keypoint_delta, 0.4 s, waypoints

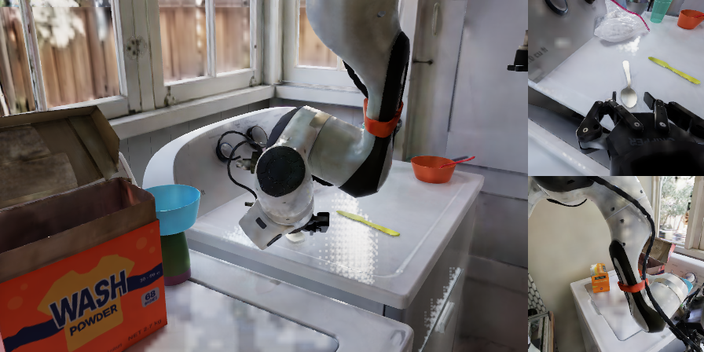R 64 431 863, 12 64 76, 99 -1 -15, 62. Camera 462, 0 34 94, 100 0 0

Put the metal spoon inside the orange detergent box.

R500531508496502500505503498
